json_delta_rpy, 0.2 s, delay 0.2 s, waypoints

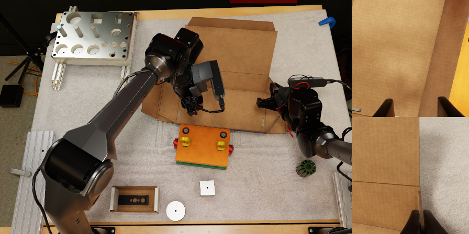R 412 -196 64, 85 16 -51, 10 -98 -15, 2. L 351 25 120, -5 -30 -95, -99 -14 9, 34. Camera 11 33 853, 37 6 -93, 0 -100 -7

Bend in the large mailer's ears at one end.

{"right": {"position": {"x": -0.2, "y": 0.1, "z": 0.0}, "rotation": {"roll": -0.1, "pitch": 0.0, "yaw": 0.1}, "grip": 0.00}, "left": {"position": {"x": 44.2, "y": 33.4, "z": 8.4}, "rotation": {"roll": -2.4, "pitch": 4.6, "yaw": 13.8}}}
